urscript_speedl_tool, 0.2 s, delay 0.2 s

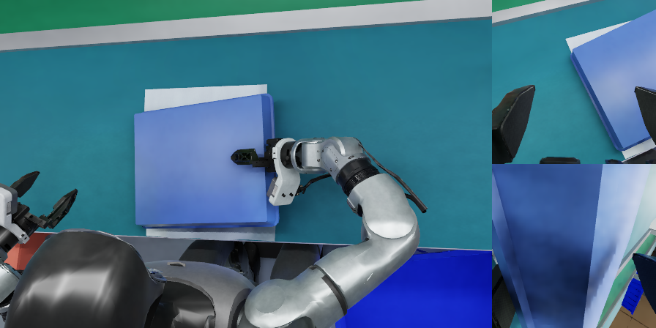R -145 771 84, -77 64 5, -64 -77 -3, 80. L -477 623 26, 33 60 73, 92 -3 -39, 82. Camera 850, -20 98 9, 98 20 0

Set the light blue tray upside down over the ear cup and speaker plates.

speedl(in_tool([-0.001, -0.001, 0.002, 0.00, 0.00, 0.00]), a=5) # right
rq_move(6) # right
speedl(in_tool([0.000, 0.000, 0.000, 0.00, 0.00, 0.00]), a=5) # left
rq_move(0) # left
